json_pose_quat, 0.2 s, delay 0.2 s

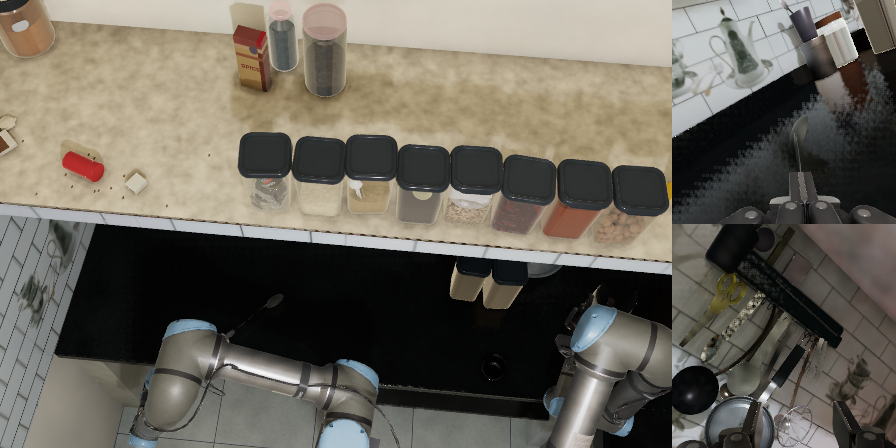R 538 -236 451, 97 -13 23, -24 -80 56, 50. L 313 756 54, 86 -51 -8, -49 -77 -42, 2. Camera -325 240 2228, 45 12 -89, 27 -96 0
{"right": {"position": [0.538, -0.236, 0.451], "rotation": [0.283, 0.604, 0.147, 0.730], "gripper": 0.050}, "left": {"position": [0.313, 0.756, 0.054], "rotation": [0.035, 0.651, -0.340, 0.678], "gripper": 0.002}}

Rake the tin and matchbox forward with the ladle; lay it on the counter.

{"left": {"rotation": [0.035, 0.650, -0.341, 0.678], "gripper": 0.042}}
